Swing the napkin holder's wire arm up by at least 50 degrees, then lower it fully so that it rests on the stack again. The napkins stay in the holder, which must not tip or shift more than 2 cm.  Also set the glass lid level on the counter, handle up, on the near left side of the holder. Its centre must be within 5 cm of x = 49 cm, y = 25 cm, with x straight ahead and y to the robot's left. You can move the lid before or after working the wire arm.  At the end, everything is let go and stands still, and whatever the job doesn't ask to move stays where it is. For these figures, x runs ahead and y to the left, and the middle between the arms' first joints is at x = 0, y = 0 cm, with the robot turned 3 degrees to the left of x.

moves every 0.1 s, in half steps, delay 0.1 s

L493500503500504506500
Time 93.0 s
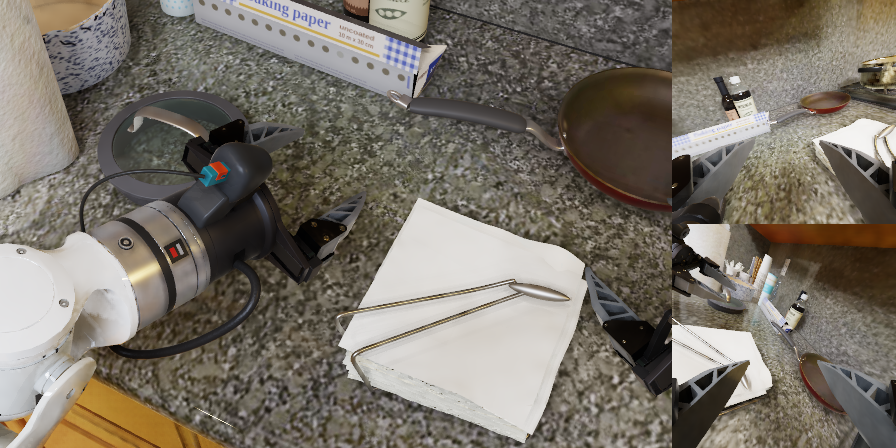C551 R557615343461526588578458547079e545629219 L500621366568525569566521428078e404636259

L484498509499508513500
L473494518500512522493
L464490523501516528494
L460490525500516530492
L464490523501516530494
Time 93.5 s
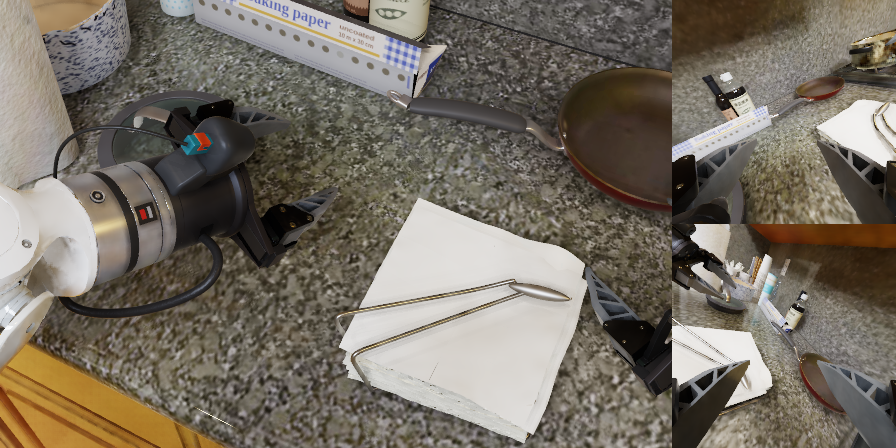C551 R557615343461526588578458547078e545629219 L494621368569538561553530421072e395628269

L466492523501518530492
L464494523500518530495
L464494523500516530493
L464494523500516530495
L466494523499518529493
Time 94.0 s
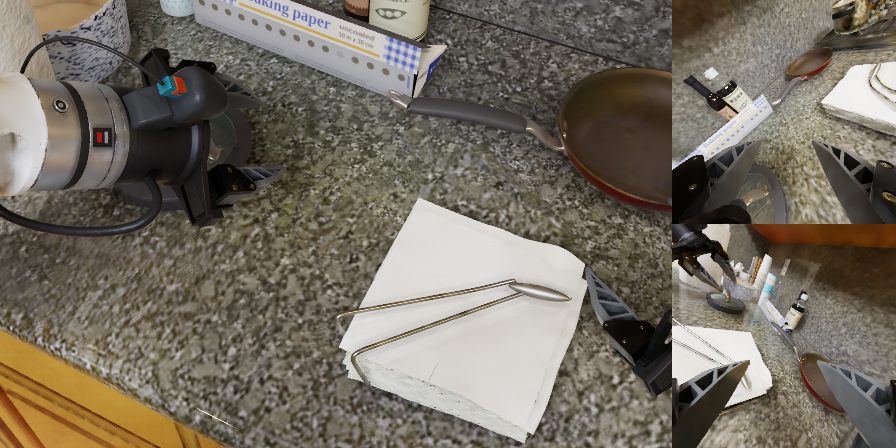C551 R557615343461526588578458547078e545629219 L485619373566557550530541414060e386611284

L466494523501516528494
L466496523500516530492
L469498519500518530495
L468496522501516530493
L468500522500516530495
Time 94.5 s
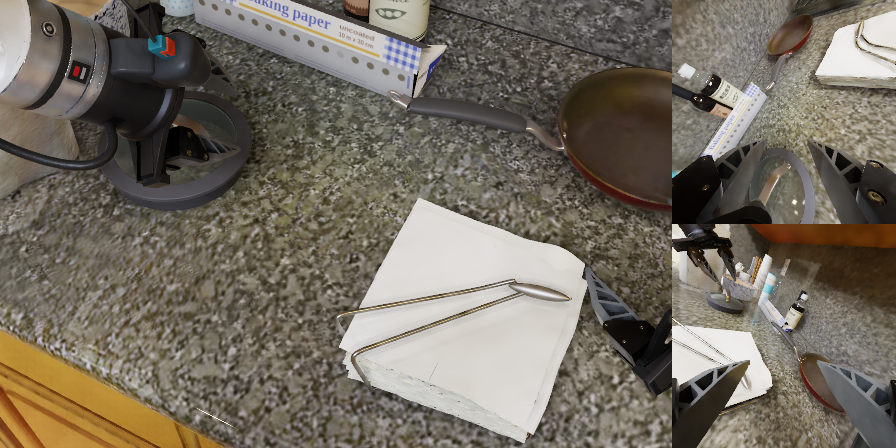C551 R557615343461526588578458547078e545629219 L477619377555574539503545411049e385594294

L461500527499516529500
L453502532499516529500
L451508533499516529500e522446523
L459510527498514527500e521448519
L471508518499508520500
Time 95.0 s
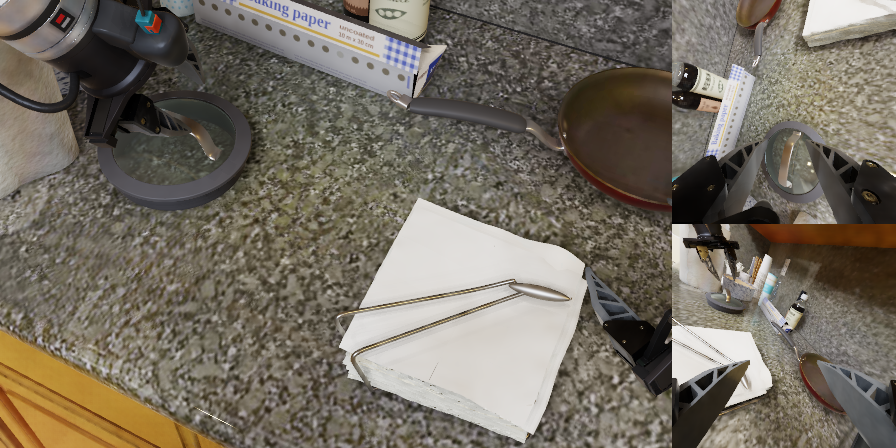C551 R557615343461526588578458547078e545629219 L466620384540586531477542412046e391583301

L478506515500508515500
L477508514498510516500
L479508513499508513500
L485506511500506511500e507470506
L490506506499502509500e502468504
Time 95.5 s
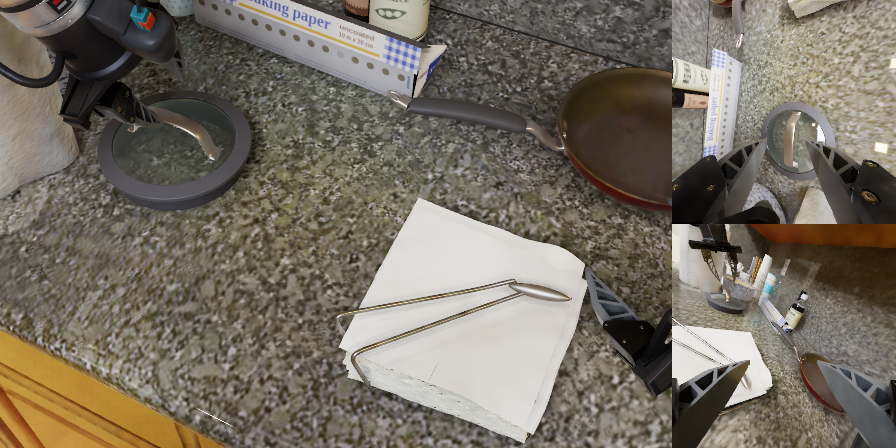C551 R557615343461526588578458547078e545629219 L461622387530591527464537415046e396577303

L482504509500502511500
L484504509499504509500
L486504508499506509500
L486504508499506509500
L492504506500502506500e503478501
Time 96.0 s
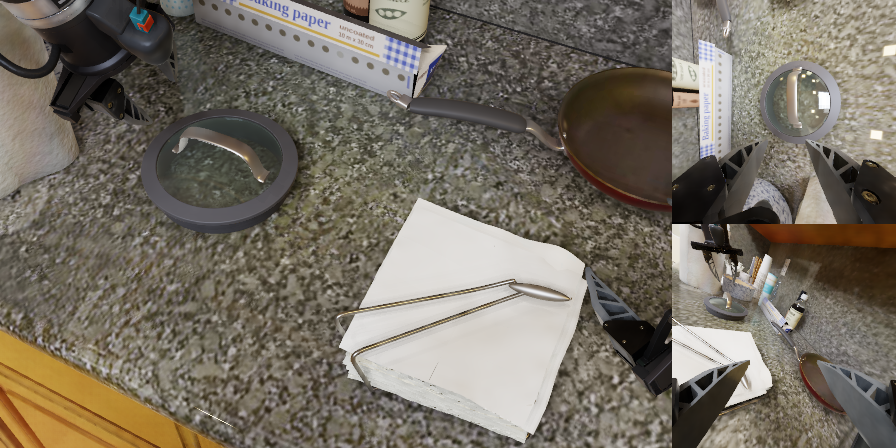C551 R557615343461526588578458547078e545629219 L458623389524594526458534416046e398572304

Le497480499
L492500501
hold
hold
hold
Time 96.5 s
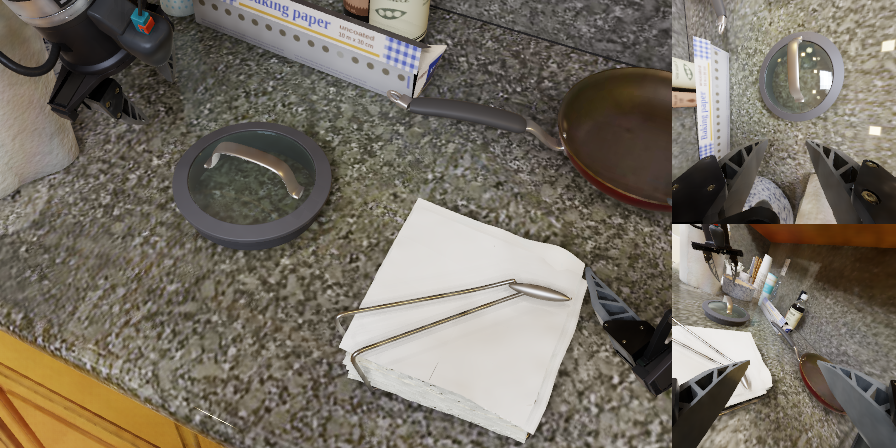C551 R557615343461526588578458547078e545629219 L457623390522594526457534416046e398570304

hold
L517500489497500497500
L535498479493500494500
L554498467493500492494
L562498462491498493494
L564500461491500493494e517486504
L563500463490500491500e515484505
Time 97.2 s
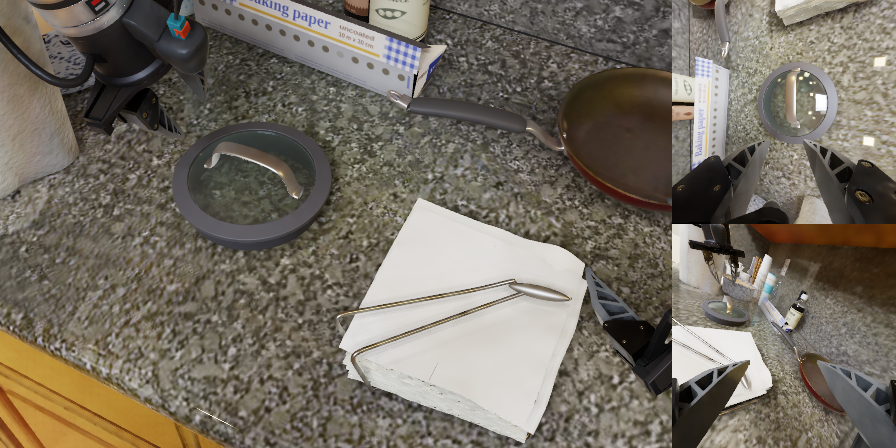C551 R557615343461526588578458547078e545629219 L468623383527594520460530414040e401570305

L529500482
L520520496
L518534501
L518540497
L510526498e504494500
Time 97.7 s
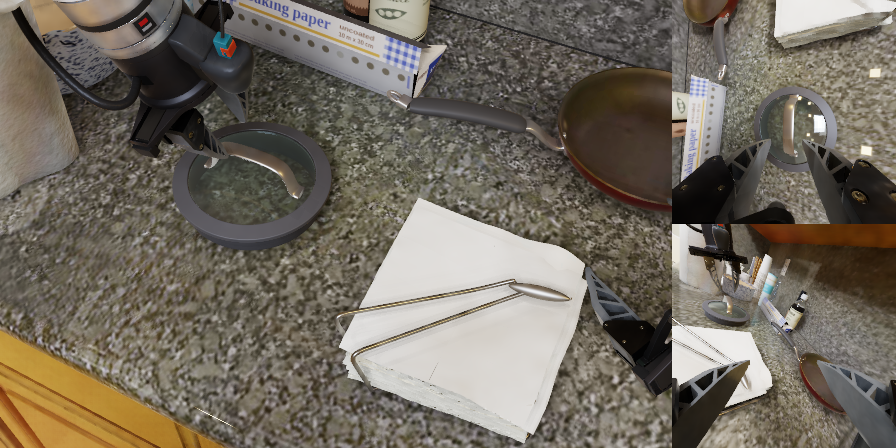C551 R557615343461526588578458547078e545629219 L476626380530594518461529413038e403569306

L507522501e503490501
L500518506
L503518503
L504516500
L504518500
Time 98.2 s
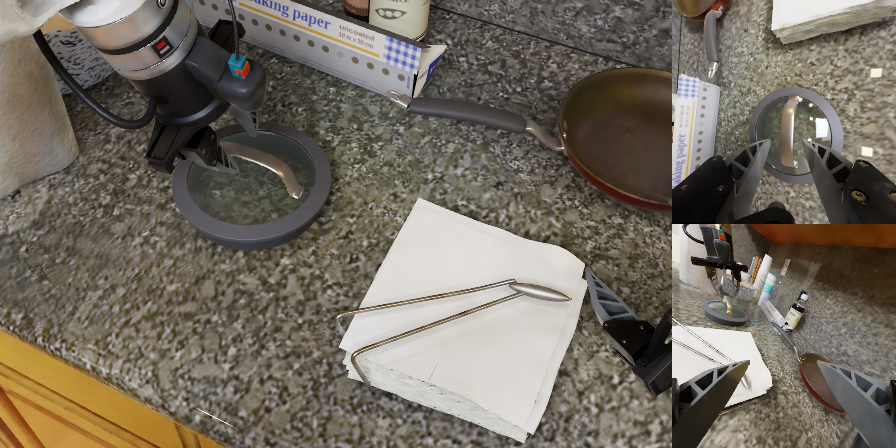C551 R557615343461526588578458547078e545629219 L478632380529594517461529412038e404569306

L505516502
L504516500
L503510501
L502506499500502500463e502490499
L502502499499502498463e500490500
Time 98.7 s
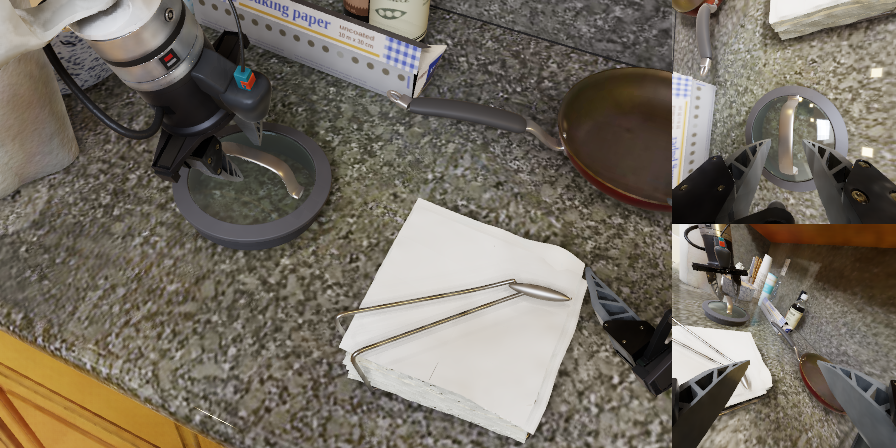C551 R557615343461526588578458547078e545629219 L479635380530594517461528412030e405570306

L496500502500500500478
L498502501500500500486
L498500501501500502486
L500500500500500500486
hold
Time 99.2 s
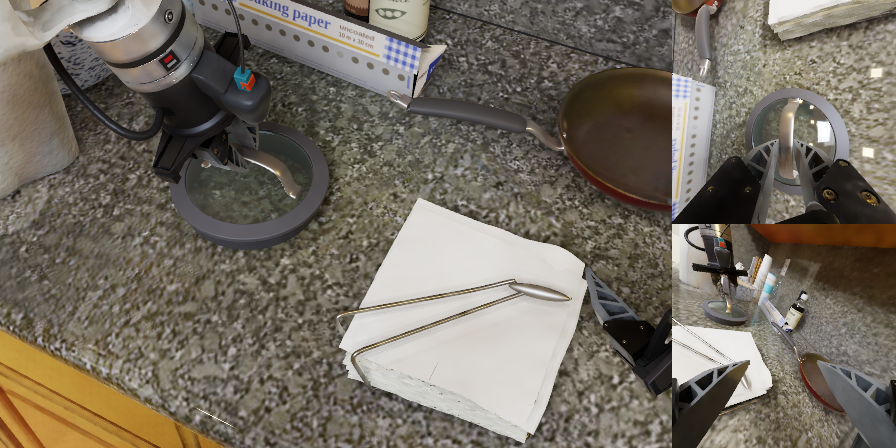C551 R557615343461526588578458547078e545629219 L479635380530594517460529413016e405569306

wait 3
L498482496
L495466493
L483458475
L471460456
L479470463
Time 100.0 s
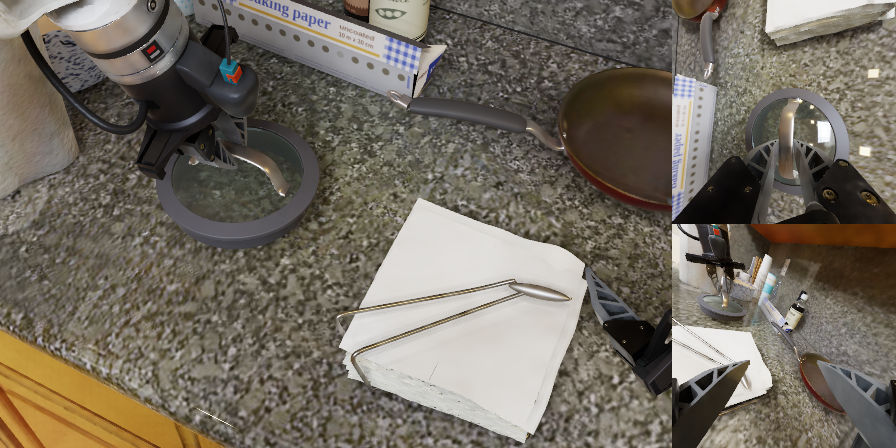C551 R557615343461526588578458547078e545629219 L475630376529594516461528412016e400567305

L481480460
L470490448
L473492455e449488476
L477494455e453486476
L470496454
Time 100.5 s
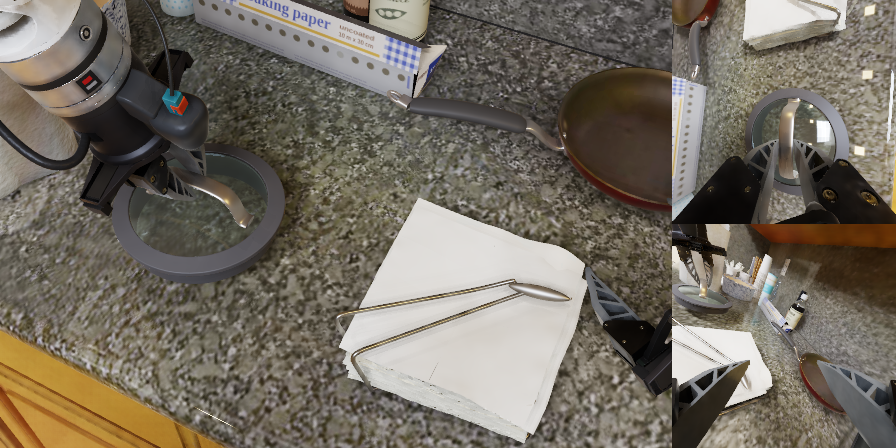C551 R557615343461526588578458547078e545629219 L469628366530594516461527412016e387566300

L469500456
L482506466
L489514479
L491516482
L492514486
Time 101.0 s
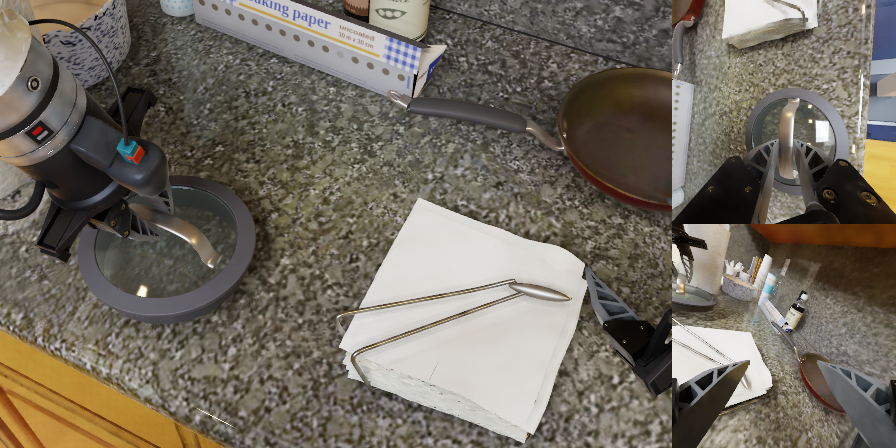C551 R557615343461526588578458547078e545629219 L462630356530594517460528413016e377566294

L495506493
L498506496
L500508500
L499512498
L499512498
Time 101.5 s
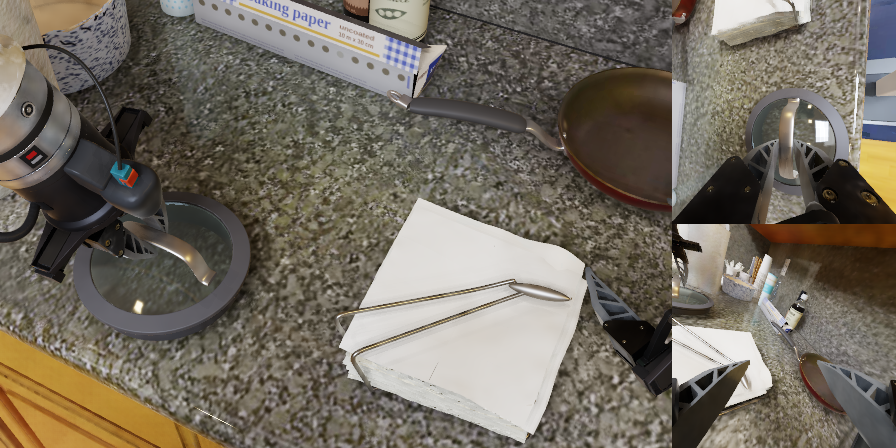C551 R557615343461526588578458547078e545629219 L461634354530594517460528413016e375567293

L499512498
L500506500
hold
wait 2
L500500500500500500526
L500500500500500500526
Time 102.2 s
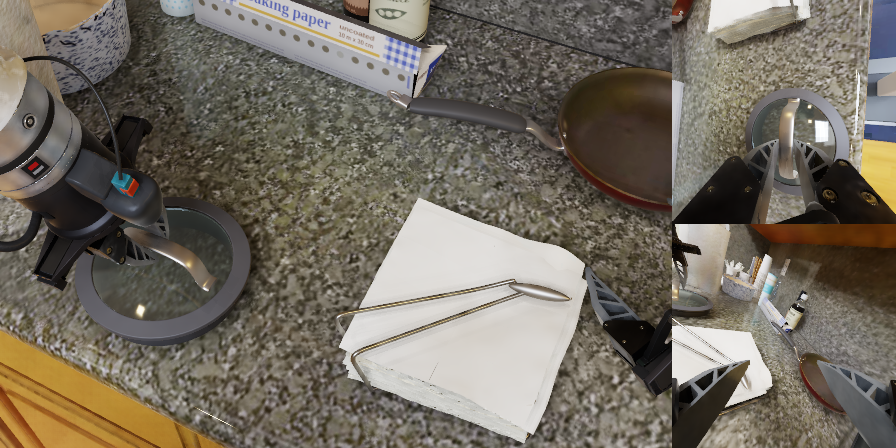C551 R557615343461526588578458547078e545629219 L461635354530594517460529413018e375568292

L500500500500500500519
hold
hold
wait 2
L496482500
L492466497
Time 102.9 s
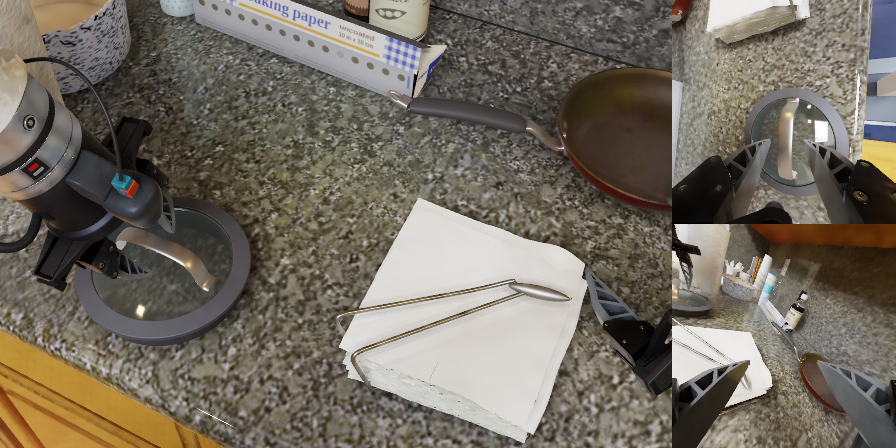C551 R557615343461526588578458547078e545629219 L461635353530594517460528413039e375568292

L488438496
L486422493
L488422496
L490434496
L493462499
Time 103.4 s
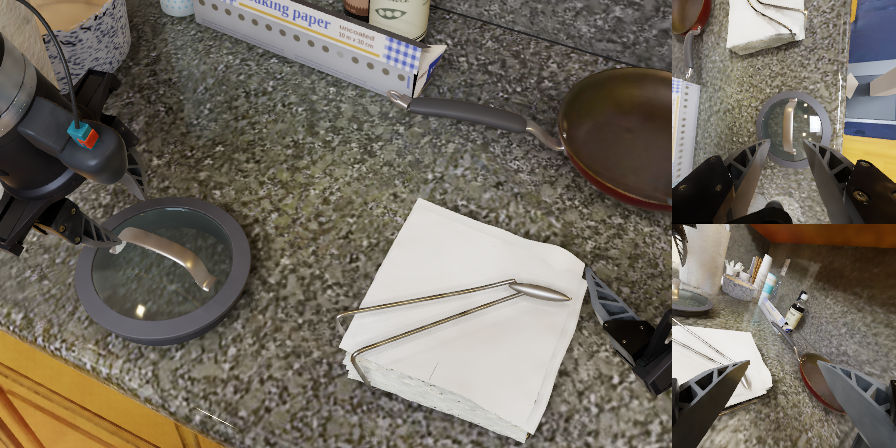C551 R557615343461526588578458547078e545629219 L457620351530594516460528413039e373564291

L497486503
hold
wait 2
R496504502494496496494
R494508500489492494494
R492510501482486488487
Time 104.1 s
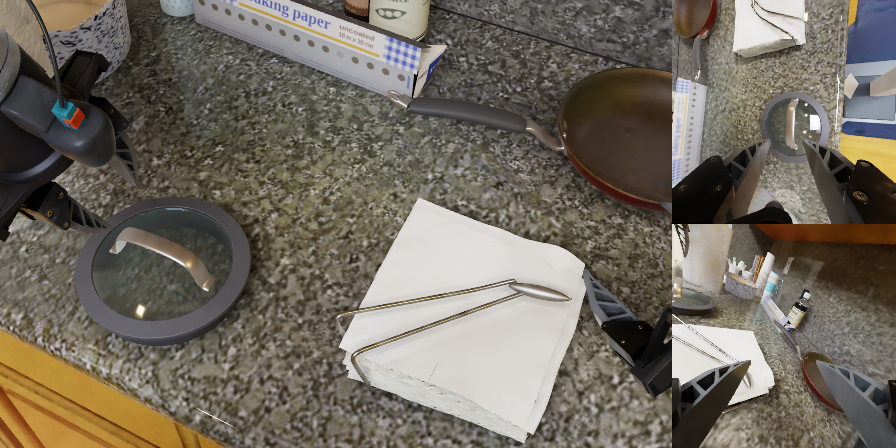C551 R556616343460529587576458550075e547628220 L457617351530594517460528413039e373563290

R489514505479484485490e560450514
R490510506478482483486e564442515
R494514502477482481490
R494508502478482483485
R492508506479482485489
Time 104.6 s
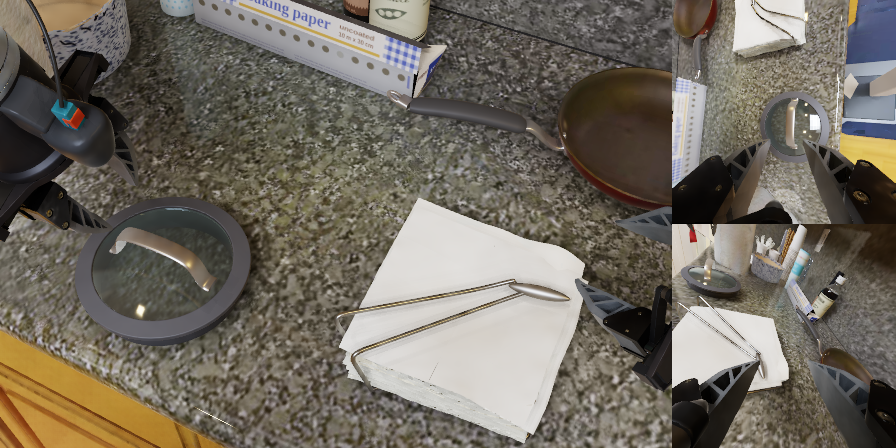C551 R552621343452551571561462569053e558616225 L457617351530594517460528413039e373563290

R492506506479482485485e538426534
R492506506478482483490e534420536
R498512505477484481491
R490514506478484483494
R488504507487490490500
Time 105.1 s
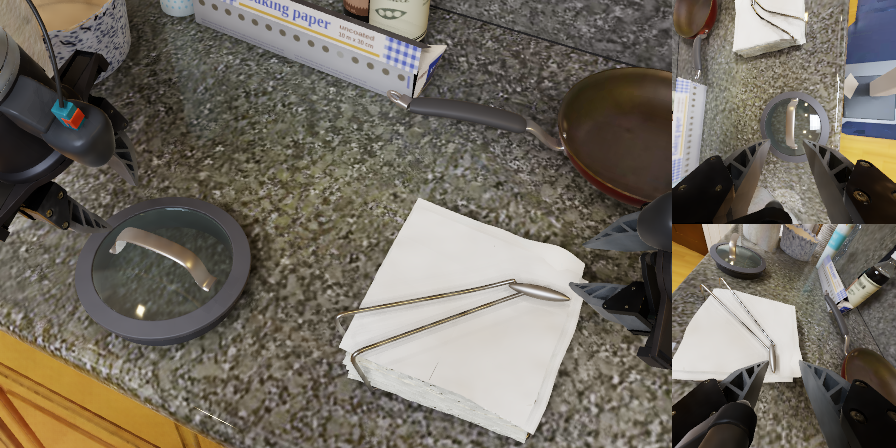C551 R549626343450571550544471585033e563600236 L457617351530594517460528413039e373563290

R492504506491492493500
R493512503489490494500e504454520
R493512503488490492500
R496506506492494490500
R494502502496496495500
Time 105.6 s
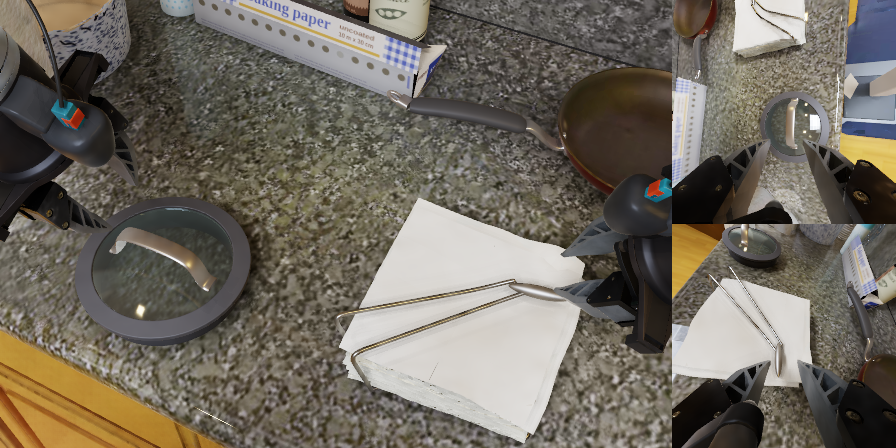C551 R547630344452579538535478591031e563590243 L457617351530594517460528413039e373563290

R494506500494494496500
R494510500491492495500e493462520
R493508503491492493500
R500502504496496495500
R497496503
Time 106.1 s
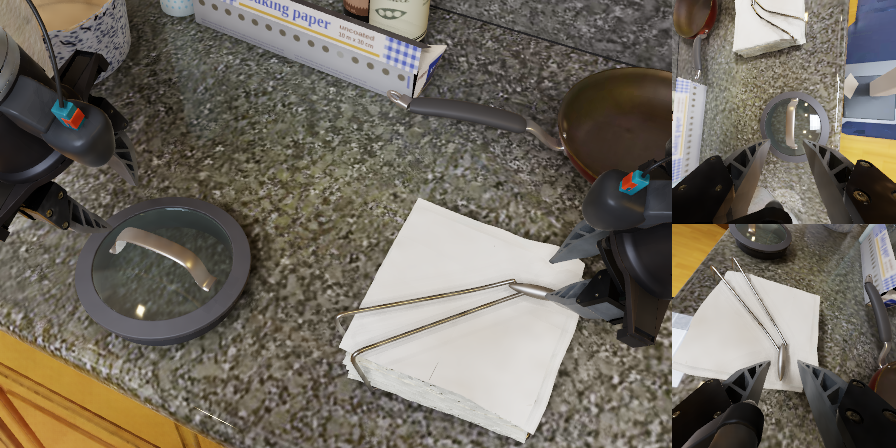C551 R545632344454583530529482594031e561583247 L457617351530594517460528413039e373563290

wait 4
R497506499
R497512499
R498514501498502501500
R500514500497502499495
R498514501499502498495e508490494
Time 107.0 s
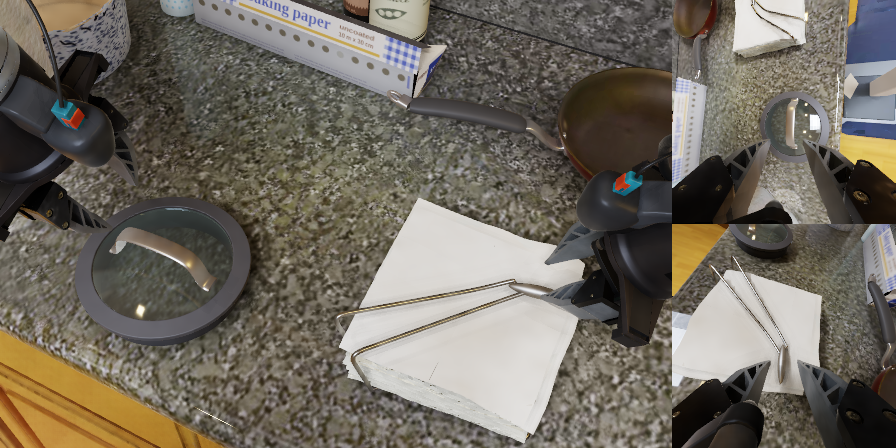C551 R545633344454584529529483594030e560583248 L457617351530594517460528413039e373563290

R498514501e511488491
R508514499
R507512501
R503510501
R500512500
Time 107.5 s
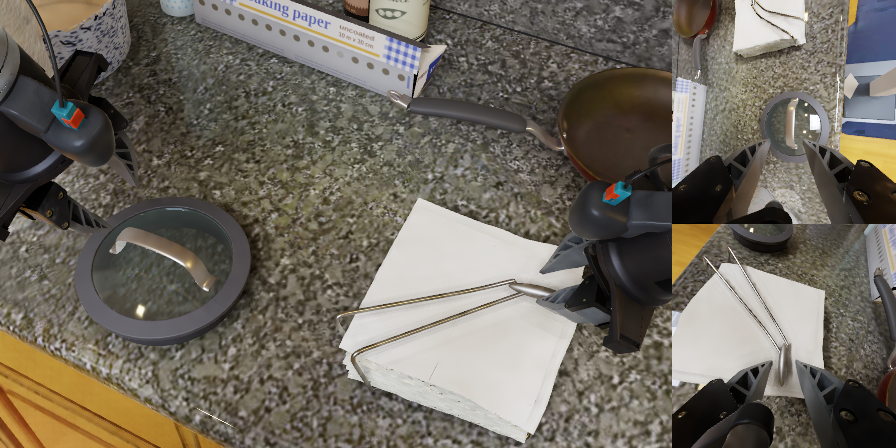C551 R544636344454584530529483594026e562582247 L457617351530594517460528413039e373563290

R500514500
R499514498e507490495
R499514498e507486495
R510510498
R509510501
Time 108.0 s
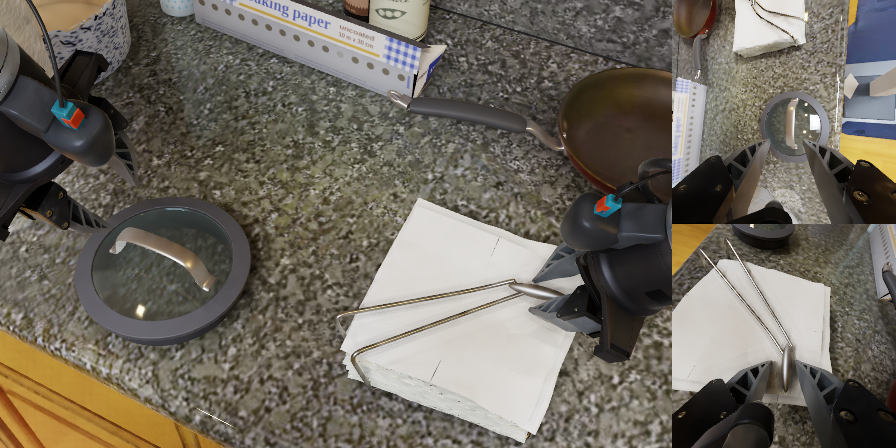C551 R544639344454584529529483594026e562581246 L457617351530594517460528413039e373563290

R504512500
R500500500
R500500500
hold
hold
